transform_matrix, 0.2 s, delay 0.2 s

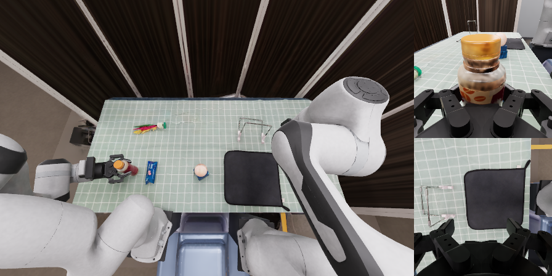R 336 -250 324, 3 -1 -100, -100 -1 -3, 85. L 240 399 97, 28 -92 -28, -96 -29 -1, 47. Camera 121 4 858, 38 4 -92, 10 -99 1
right matrix: 0.010 -1.000 0.030 0.336 -1.000 -0.010 -0.009 -0.250 0.010 -0.030 -1.000 0.324; gripper: 0.085
left matrix: 0.069 -0.957 0.282 0.240 -0.277 -0.290 -0.916 0.399 0.958 -0.015 -0.285 0.097; gripper: 0.047

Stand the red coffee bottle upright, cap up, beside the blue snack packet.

left matrix: 0.080 -0.961 0.263 0.229 -0.268 -0.275 -0.923 0.393 0.960 0.003 -0.280 0.093; gripper: 0.007
